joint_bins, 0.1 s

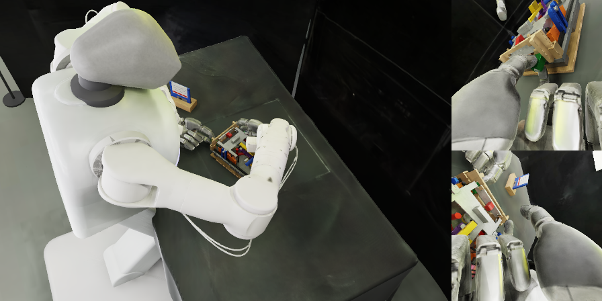R joints 80 -38 -5 84 -12 17 -35, 420 13 151, -51 81 -29, -45 4 89, 24, tips -48 -79 197, -45 -110 197, -27 -77 97, -8 -80 92, 11 -86 81. L joints 74 -51 -36 115 55 -21 32, 347 74 51, 61 -79 -6, -6 2 -100, 11, tips -43 83 192, -45 103 191, -27 78 98, -5 79 94, 13 85 84. Camera -59 -776 1223, 29 53 -80, 89 -46 1

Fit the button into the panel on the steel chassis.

128 128 128 128 128 128 128 74 128 128 128 128 128 128 128 128 128 128 128 128 128 128 128 128 128 128 128 128 128 128 54 127 126 129 128 129 129 128 128 128 128 128 128 128 128 128
